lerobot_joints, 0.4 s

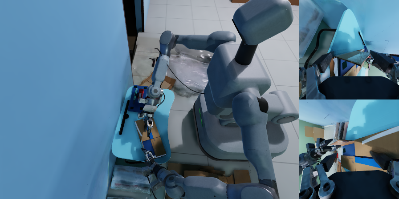R joints 13 66 -82 89 143 -9 6, 456 182 66, 15 78 -61, 21 -63 -75, 101. L joints 39 -12 31 -87 -128 27 21, 476 310 54, 56 -65 -51, 17 -51 84, 101. Camera 433 573 1082, 0 -55 -83, -100 -1 0
{"right_j1.pos": 13.1, "right_j2.pos": 66.5, "right_j3.pos": -81.8, "right_j4.pos": 88.5, "right_j5.pos": 142.7, "right_j6.pos": -8.9, "right_j7.pos": 6.3, "right_grip.pos": 100, "left_j1.pos": 39.0, "left_j2.pos": -12.2, "left_j3.pos": 30.7, "left_j4.pos": -86.8, "left_j5.pos": -128.4, "left_j6.pos": 26.7, "left_j7.pos": 20.6, "left_grip.pos": 100}

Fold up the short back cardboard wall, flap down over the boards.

{"right_j1.pos": 12.9, "right_j2.pos": 66.6, "right_j3.pos": -82.2, "right_j4.pos": 88.3, "right_j5.pos": 142.7, "right_j6.pos": -9.3, "right_j7.pos": 6.6, "right_grip.pos": 100, "left_j1.pos": 39.9, "left_j2.pos": -4.0, "left_j3.pos": 30.4, "left_j4.pos": -98.0, "left_j5.pos": -133.5, "left_j6.pos": 23.1, "left_j7.pos": 18.2, "left_grip.pos": 100}
